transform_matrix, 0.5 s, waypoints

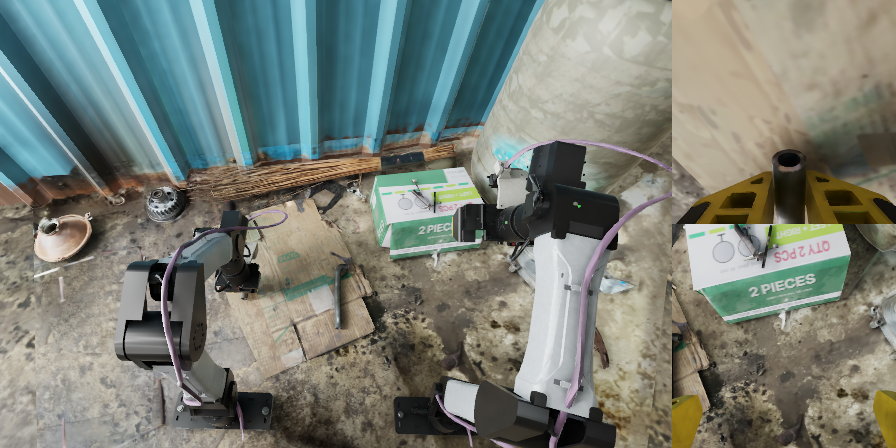R 276 -276 320, 50 -1 -87, 0 -100 1, 94. L 273 228 23, 5 -2 -100, -1 -100 2, 15. Camera -92 15 855, 57 -1 -82, 2 -100 3
right matrix: 0.867 -0.001 0.498 0.276 0.002 -1.000 -0.006 -0.276 0.498 0.006 -0.867 0.320; gripper: 0.094
left matrix: 0.999 -0.006 0.048 0.273 -0.005 -1.000 -0.022 0.228 0.048 0.022 -0.999 0.023; gripper: 0.015

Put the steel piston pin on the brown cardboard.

left matrix: 0.999 -0.003 0.047 0.271 -0.003 -1.000 0.001 0.230 0.047 -0.001 -0.999 0.018; gripper: 0.000
